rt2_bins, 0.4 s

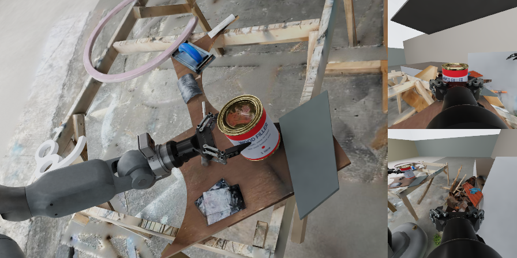R 301 -564 144, 70 39 -59, 48 -88 -1, 101. L 495 202 120, 67 -74 -8, -74 -67 0, 101. Camera 207 -182 706, 30 63 -71, 47 -75 -46

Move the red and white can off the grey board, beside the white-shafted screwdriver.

0 128 128 128 128 128 128 0 122 143 120 128 127 127 105
